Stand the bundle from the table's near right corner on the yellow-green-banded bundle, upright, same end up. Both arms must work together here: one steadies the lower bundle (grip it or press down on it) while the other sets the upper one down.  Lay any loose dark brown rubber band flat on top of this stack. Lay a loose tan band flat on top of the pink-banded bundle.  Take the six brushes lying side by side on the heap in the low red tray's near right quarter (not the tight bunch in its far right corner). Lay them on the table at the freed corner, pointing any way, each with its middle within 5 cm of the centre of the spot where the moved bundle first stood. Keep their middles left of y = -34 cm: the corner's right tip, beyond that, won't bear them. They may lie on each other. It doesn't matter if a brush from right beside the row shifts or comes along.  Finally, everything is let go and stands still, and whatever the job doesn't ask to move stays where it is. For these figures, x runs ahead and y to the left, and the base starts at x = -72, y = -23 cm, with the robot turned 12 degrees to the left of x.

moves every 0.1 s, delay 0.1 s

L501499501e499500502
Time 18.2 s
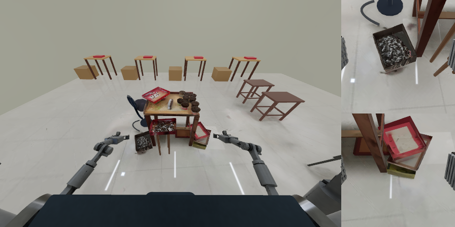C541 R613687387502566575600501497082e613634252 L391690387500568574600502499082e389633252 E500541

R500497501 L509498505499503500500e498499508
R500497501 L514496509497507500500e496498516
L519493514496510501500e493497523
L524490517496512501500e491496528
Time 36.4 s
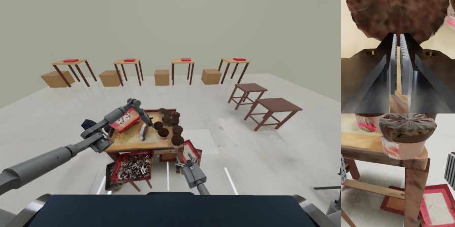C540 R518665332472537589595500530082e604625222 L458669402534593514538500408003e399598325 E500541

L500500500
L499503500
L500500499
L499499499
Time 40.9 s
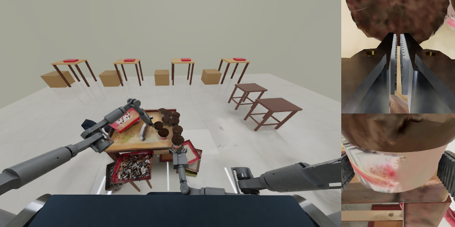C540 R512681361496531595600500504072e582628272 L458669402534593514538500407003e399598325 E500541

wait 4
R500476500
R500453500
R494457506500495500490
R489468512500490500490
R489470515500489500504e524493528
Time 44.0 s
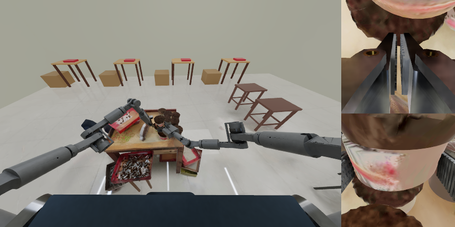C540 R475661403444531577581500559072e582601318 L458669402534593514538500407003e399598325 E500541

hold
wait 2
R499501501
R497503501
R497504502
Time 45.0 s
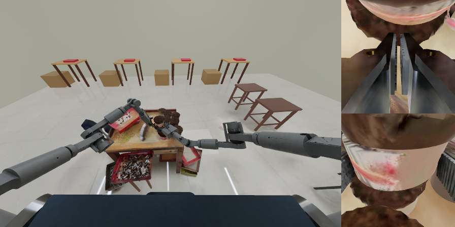C540 R474663404444531577581500559072e579601317 L458669402534593514538500407003e399598325 E500541

R498503501
R499504501
R499504500
R500505500
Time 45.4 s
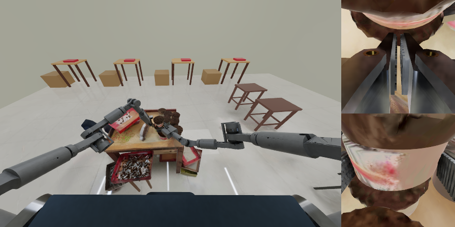C540 R473664405444531577581500559071e577601317 L458669402534593514538500407003e399598325 E500541

R500505500
R500504500
R500504500
R500500500
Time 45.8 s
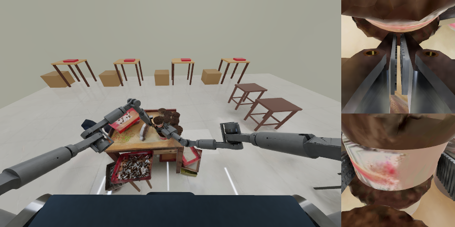C540 R473665405444530577581500559071e576601316 L458669402534593514538500407003e399598325 E500541

R500500500
hold
hold
hold
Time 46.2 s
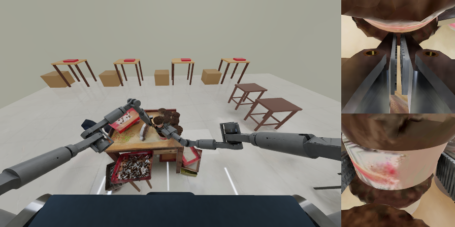C540 R473666405444530577581500559071e575601316 L458669402534593514538500407003e399598325 E500541

hold
R500500500500500500514
R500500500500500500510
R500500500500500500508
hold
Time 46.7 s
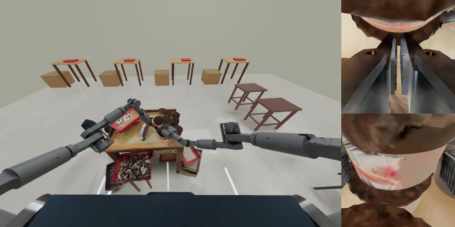C540 R473666405444531577581500559077e575601316 L458669402534593514538500407003e399598325 E500541

hold
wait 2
R502501498
R503503496
R509495488
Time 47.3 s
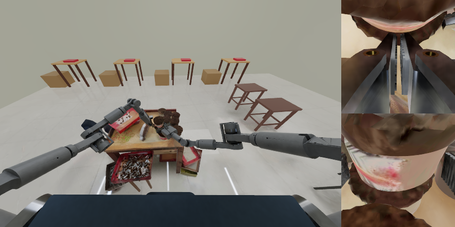C540 R473666404443530577581500559078e577601316 L458669402534593514538500407003e399598325 E500541

R514485481
R516483479
R517483480
R509491488
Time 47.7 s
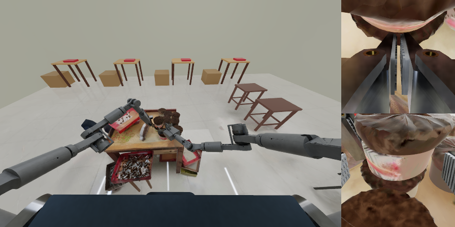C540 R478659397443530577580499559078e587603316 L458669402534593514538500407003e399598325 E500541

R502499497
hold
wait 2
R506500500e505500500
R520500501503500499500e517500501
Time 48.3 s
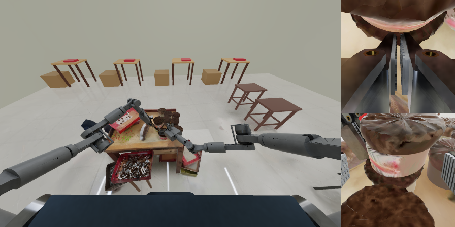C540 R480658395443530577580500560078e593603317 L458669402534593514538500407003e399598325 E500541

R539501500506500499500e532499501
R555502495508500499500e546496500
R567501489509498498500e558492498
R572499477508496499500e566488494
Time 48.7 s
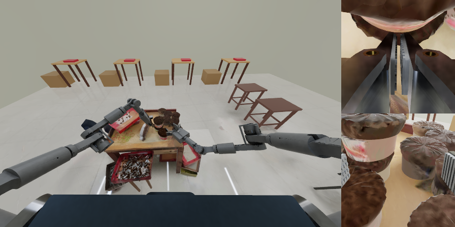C540 R498658393443523579580493560078e607602316 L458669402534593514538500407003e399598325 E500541

R576497465507494500500e570482490
R575495453505492500500e571475487
R571491444502490501500e567469484
R565488436499489503500e562465482
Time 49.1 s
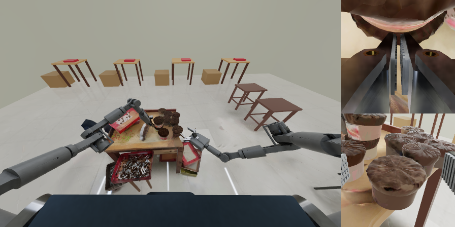C540 R528655375434515574573489567078e636594312 L458669402534593514538500407003e399598325 E500541

R558485434498490503500e553464481
R549484437496491503500e544465482
R539484445495492503500e534468484
R529486458496494502500e525474488
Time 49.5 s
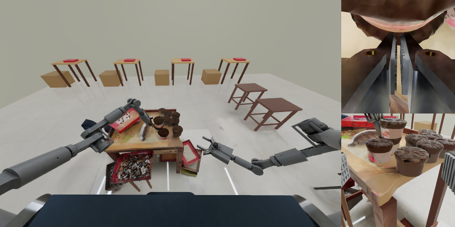C540 R551648347423513562562496578078e657580304 L458669402534593514538500407003e399598325 E500541

R516491476497496501500e514484493
R506497491e505493498
hold
hold
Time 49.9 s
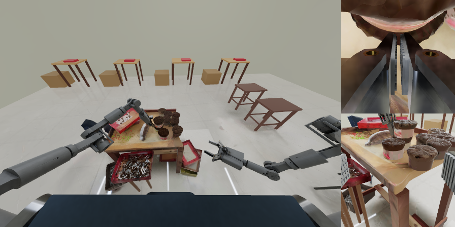C540 R557645338419514557558500582078e663573301 L458669402534593514538500407003e398598325 E500541

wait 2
L486485494
L473470489
L472472485503495498516
L476477481506491496516
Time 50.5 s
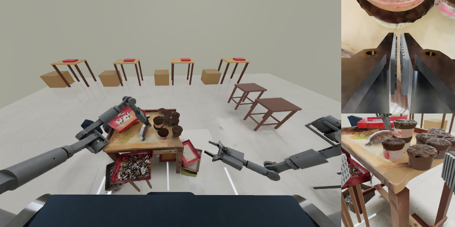C540 R557645338419514557558500582078e663573301 L451662399534593515539500408005e391600322 E500541

L476480477506490496512
L478480476507490495500
L477480477507490495500
L477480476506490496500
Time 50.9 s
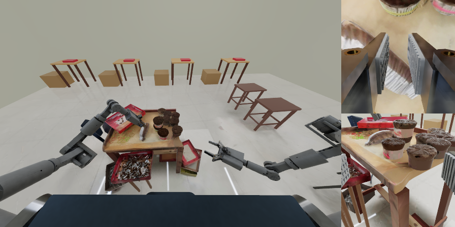C540 R557645338419514557558500582078e663573301 L441652389537588529553506416017e377609309 E500541

L487490487503494498500
L497499496
hold
hold
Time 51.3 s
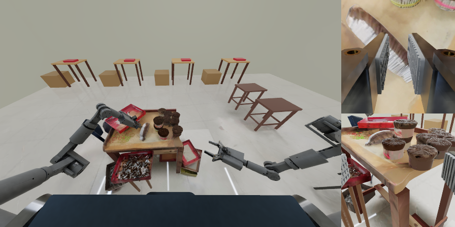C540 R557645338419514557558500582078e663573301 L436648384537586535560507420017e372613302 E500541

hold
L500501501500500499500e500501498
L503505503501498496500e501506491
L505509504503495493500e503512482
L504514504504492491500e504517473
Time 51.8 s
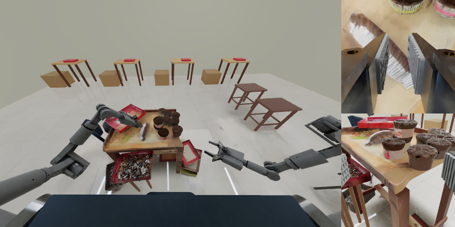C540 R557645338419514557558500582078e663573301 L437649386540583538562507422017e373615299 E500541

L501517505504489489500e506520465
L496520505505487488500e508521458
L489522503506485488500e510521450
L480523500506483488500e512519444
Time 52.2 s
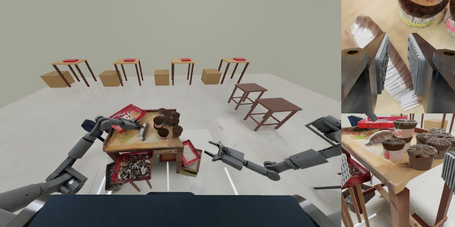C540 R557645338419514557558500582078e663573301 L437655390545572553575501434017e375623283 E500541

L471524496507482489500e513516441
L462524490507481491500e515512437
L454524484507481494500e517507437
L448522479507481496500e517502437
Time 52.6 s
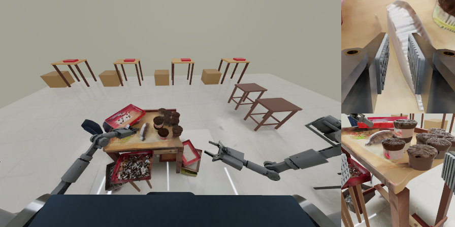C540 R557645338419514557558500582078e663573301 L423663389538557573590495457017e381630257 E500541

L446519472507482497500e518498440
L447516467507483499500e519494444
L450514465505485501500e518491451
L457511466504488502500e516490459
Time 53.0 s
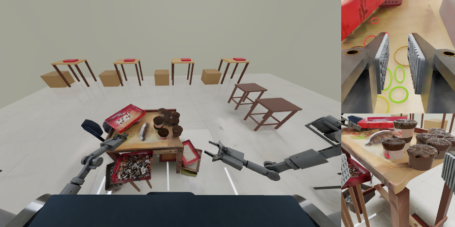C540 R557645338419514557558500582078e663573301 L400670378518547587598496482017e388629233 E500541

L465507470504490502500e514491467
L474505476503493502500e511492475
L486503485501496501500e506495487
L495501494e502498495
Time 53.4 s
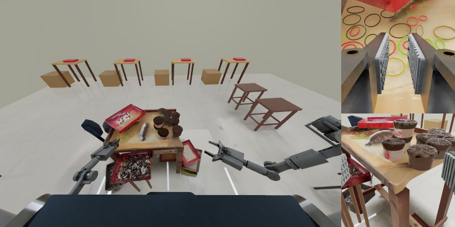C540 R557645338419514557558500582078e663573301 L386672367505542591600500495017e393626221 E500541

hold
hold
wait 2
L500501503e499501503
L500504511501501500500e501504510
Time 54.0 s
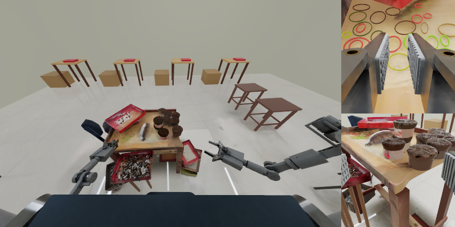C540 R557645338419514557558500582078e663573301 L385673366504542591600500496017e394626220 E500541

L501506520503502500500e504508520
L500507528504501500500e505509526
L500507532504500500500e506510531
L501505533505499499500e508509532
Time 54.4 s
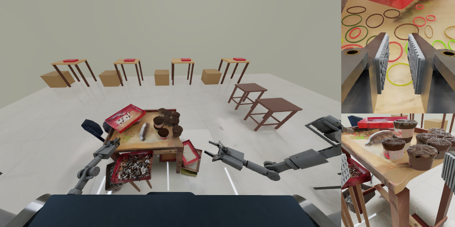C540 R557645338419514557558500582078e663573301 L385676375505539592600501494017e395628228 E500541

L501504531505499499500e508507529
L501503525503499499500e506505524
L500500515e504503515
L501499506e502501505
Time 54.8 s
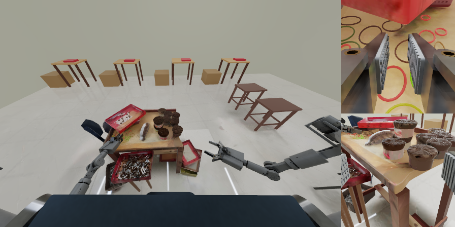C540 R557645338419514557558500582078e663573301 L385678386505533594600500495017e398631238 E500541

hold
hold
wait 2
L499501502501500500495
L499502504501500500495
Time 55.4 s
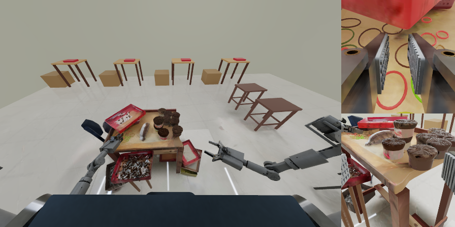C540 R557645338419514557558500582078e663573301 L385678387504533594600500496017e398631240 E500541

L499503504
L500501502
L500501502
L499502504
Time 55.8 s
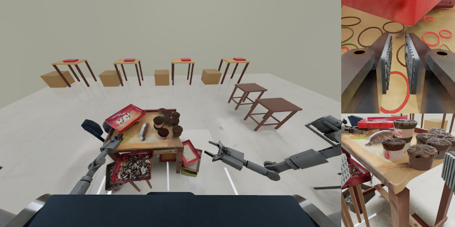C540 R557645338419514557558500582078e663573301 L385679388504533594600499496012e397631241 E500541

L499502504
L499500503
L500502501
L500504500
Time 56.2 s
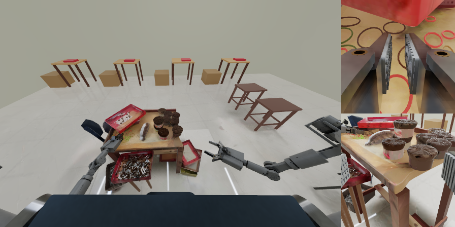C540 R557645338419514557558500582078e663573301 L385680390504533594600499496012e396632242 E500541

L500505500
L500502500
hold
hold
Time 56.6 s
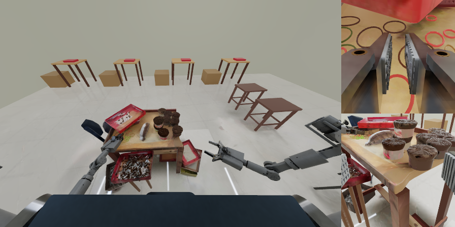C540 R557645338419514557558500582078e663573301 L385681390504532595600500496012e395632243 E500541

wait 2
L500501500
L500502500
L500501500500500500495
L500501500500500500495
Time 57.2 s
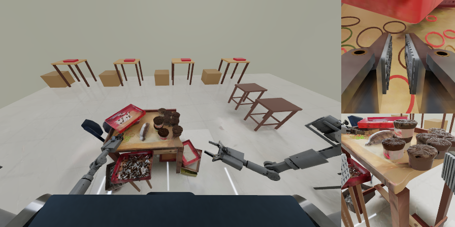C540 R557645338419514557558500582078e663573301 L385681390504532595600500496011e395632243 E500541

L500501500500500500495
hold
hold
hold
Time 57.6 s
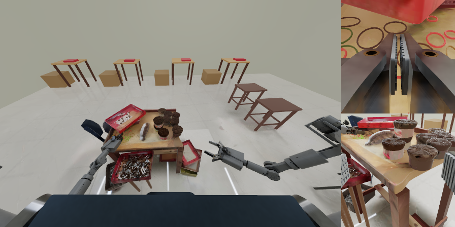C540 R557645338419514557558500582078e663573301 L385681391504531595600500496003e395631242 E500541

L506491486
L512481473
L513480469
L513481468
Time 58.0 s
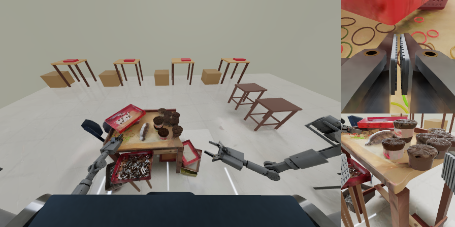C540 R557645338419514557558500582078e663573301 L388676383505532595600499495003e398630236 E500541

L525478488499505501500
L536475508499510501500
L540469517501511500500
L538469518501511501500
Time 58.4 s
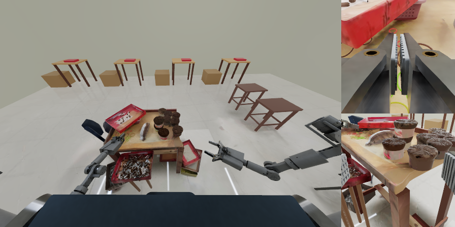C540 R557645337419514557558500582078e663573301 L400667380513533593599500486003e393629230 E500541

L539469518501512500500e468501522
L539468517501512500500e464499527
L538470517500512501500
L538469518501511501500
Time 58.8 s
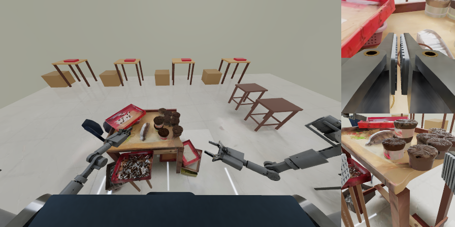C540 R557645338419514557558500582078e663573301 L417654387529533590595499469003e382629240 E500541

L539469517501511501500
L539468517501512500500e474494544
L522480511501507500500e482495527
L505493504
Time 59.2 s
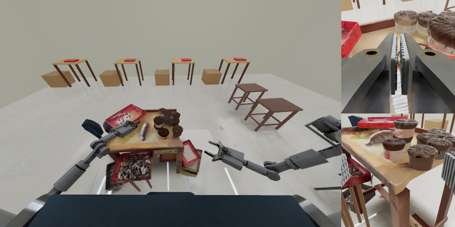C540 R557645337419514557558500582078e663573301 L433641394543532584589499454003e373628255 E500541

hold
hold
hold
L506502504e505501504
L522508514499499500500e516503516
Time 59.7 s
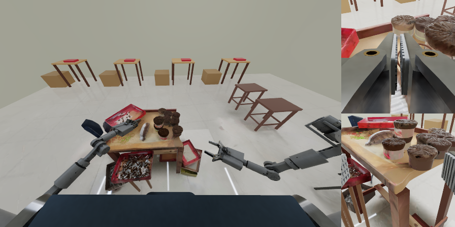C540 R557645338419514557558500582078e663573301 L433641395544532584589500454003e373628258 E500541

L542512523e528505528
L557509527e536503535
L565503526e539501537
L560498520e534498531
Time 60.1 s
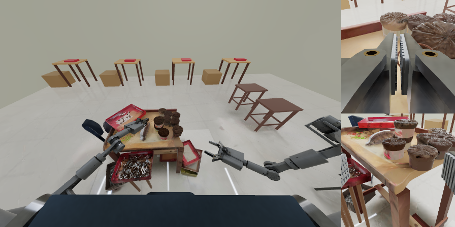C540 R557645338419514557558500582078e663573301 L452646404542534584589499455003e384629268 E500541

L541496512502502500500e522498520
L517497504e508499507
L502499501
hold
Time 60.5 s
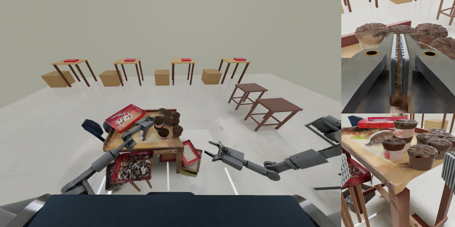C540 R557645338419514557558500582078e663573301 L467645408545532584588499453003e393629276 E500541

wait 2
L500501501
L501503502
L501504502
L501502501
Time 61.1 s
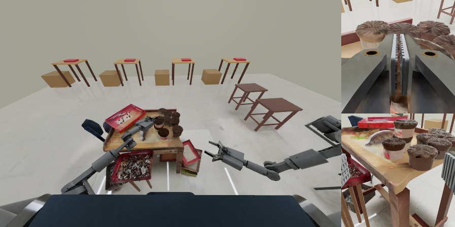C540 R557645338419514557558500582078e663573301 L466646409544532584588500453002e392629276 E500541

L501502501e493498506
L501504502499499500500e492497507
L501505502
hold
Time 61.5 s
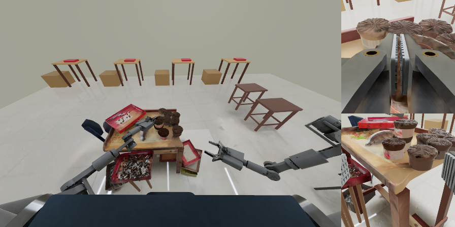C540 R557645338419514557558500582078e663573301 L466648409543533584589499454002e391628277 E500541

L500502500
L500504500
L500505500e493498503
L500504500e492498504
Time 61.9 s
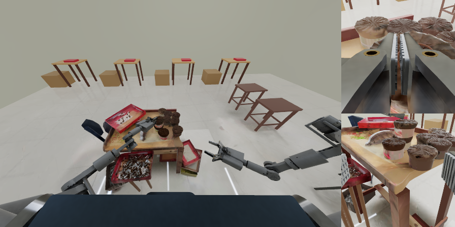C540 R557645338419514557558500582078e663573301 L466649409543533584589499454002e392628278 E500541

L500505500
L500504500
L500500500
L500500500
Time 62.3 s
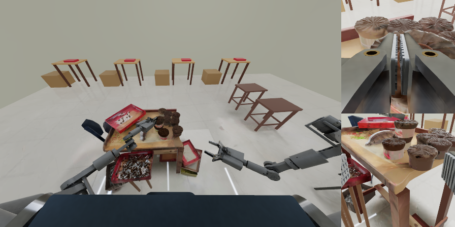C540 R557645338419514557558500582078e663573301 L467650410544532584589499454002e390628279 E500541

hold
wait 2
L500499500
L500498500
L500498500500500500512
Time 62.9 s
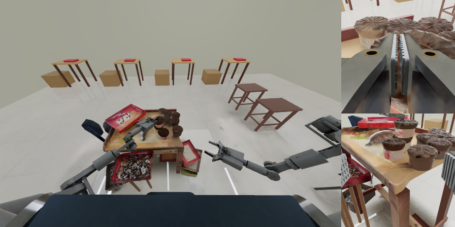C540 R557645338419514557558500582078e663573301 L467650410544532584589499454002e390628279 E500541

L500497500500500500512
L497484495500500500509e482495506
L495471489e473493508
L492474490498498502507
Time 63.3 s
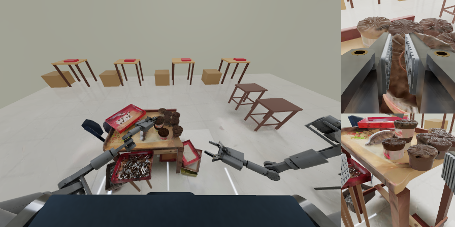C540 R557645338419514557558500582078e663573301 L465646408543533584589499455012e386627280 E500541

L490480493496496502507
L496487496498498501506
L500495499
hold
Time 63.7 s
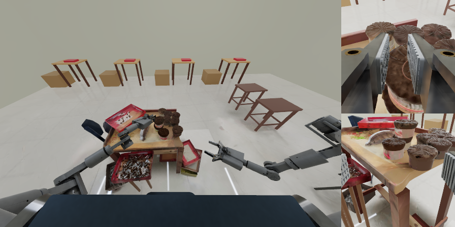C540 R557645338419514557558500582078e663573301 L462639406539537584591498458017e382625283 E500541

hold
hold
L492506496499499500500e496501493
L469523485497497500500e485504476
L443542470494494501500e473505454
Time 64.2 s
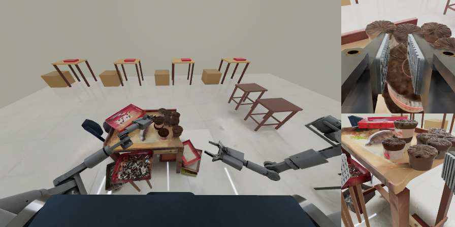C540 R557645337419514557558500581078e663573301 L461640404539538584591498458017e380625279 E500541

L421554456491491502500e465502438
L412555444490491503500e462495428
L411549437490491504500e464488425
L419539438491491504500e469482431
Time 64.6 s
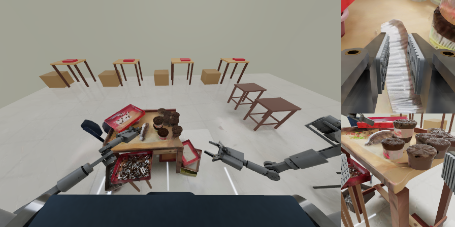C540 R557645338419514557558500582078e663573301 L427661385527549583595497470017e366625255 E500541

L437527448493493504500e477481446
L462515467495496503500e487487467
L485506486e495494487
L497500497
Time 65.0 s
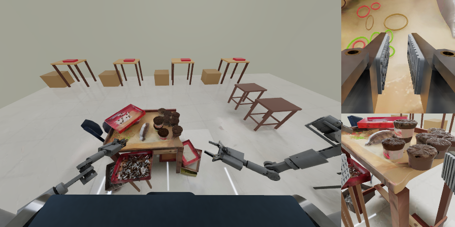C540 R556645338419514557558500582078e663573301 L404671367517558580598500479017e357619235 E500541

hold
hold
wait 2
L505506513e505505513
L516517542e516516542
